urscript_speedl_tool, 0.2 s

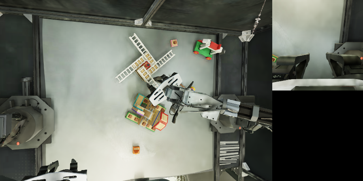R 229 642 10, -18 96 21, 77 0 64, 31. L -100 516 -243, 1 100 -6, -100 1 -1, 36. Camera 711, 24 97 -4, 97 -24 0

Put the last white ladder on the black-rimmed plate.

speedl(in_tool([-0.001, -0.002, 0.013, 0.00, 0.00, 0.00]), a=5) # right
rq_move(255) # right
speedl(in_tool([0.000, 0.000, 0.000, 0.00, 0.00, 0.00]), a=5) # left
rq_move(88) # left
